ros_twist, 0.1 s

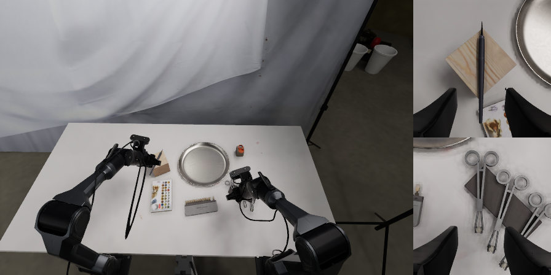R 268 -198 108, 31 11 -94, 32 -95 0, 44. L 399 202 166, 50 -15 -85, -28 -96 1, 45. Camera -117 -53 956, 63 0 -78, 0 -100 0

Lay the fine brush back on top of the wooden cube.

right_twist: {linear: {x: 0.000, y: 0.000, z: 0.000}, angular: {x: 0.00, y: 0.00, z: 0.00}}
right_gripper: {position: 0.045}
left_twist: {linear: {x: 0.006, y: 0.001, z: 0.000}, angular: {x: -0.01, y: -0.04, z: 0.00}}
left_gripper: {position: 0.045}
